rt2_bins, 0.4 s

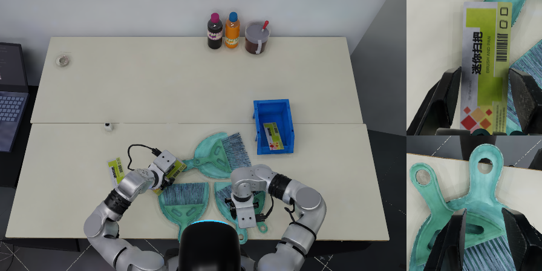R 184 -89 60, -37 -5 -93, -15 99 1, 32. L 316 145 42, 36 -31 -88, -64 -77 1, 45. Camera -30 0 1117, 41 3 -91, 2 -100 -2

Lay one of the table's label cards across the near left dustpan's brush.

0 123 97 130 126 117 178 153 103 110 129 127 129 39 151
